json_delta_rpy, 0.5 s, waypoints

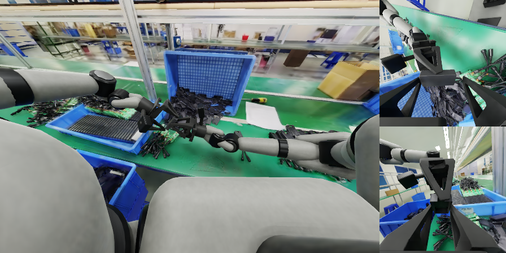R 378 127 175, 12 96 24, 97 -6 -23, 35. L 383 146 177, -2 -72 -69, -15 69 -71, 89. Base. Camera 62 61 482, 70 0 -72, 1 -100 0

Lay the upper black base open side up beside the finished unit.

{"right": {"position": {"x": 0.2, "y": -0.1, "z": 0.1}, "rotation": {"roll": 0.0, "pitch": 0.1, "yaw": 0.0}, "grip": 0.00}, "left": {"position": {"x": -1.5, "y": 8.6, "z": 5.1}, "rotation": {"roll": 0.1, "pitch": 0.4, "yaw": -0.1}, "grip": 1.00}}
